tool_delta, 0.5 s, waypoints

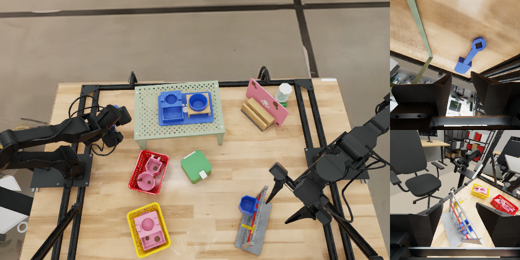R 209 752 118, -66 51 -54, -68 -12 72, 64. L -340 950 501, 2 74 68, -92 28 -28, 36. Camera 1020, -1 90 43, 100 2 0

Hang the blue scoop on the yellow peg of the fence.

R500500500500500500501 L517518516495503545499
